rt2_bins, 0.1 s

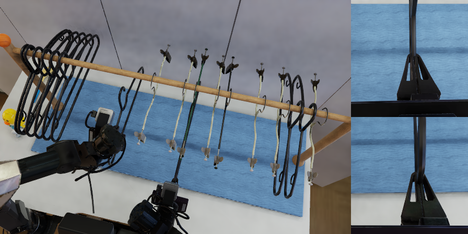R 231 -123 97, 90 0 -43, -1 -100 -1, 4. L 335 95 166, 76 1 -65, 0 -100 0, 4. Camera 51 -167 982, 41 10 -91, 24 -97 0

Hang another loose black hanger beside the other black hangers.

0 129 149 127 128 125 128 255 128 128 128 128 128 128 255
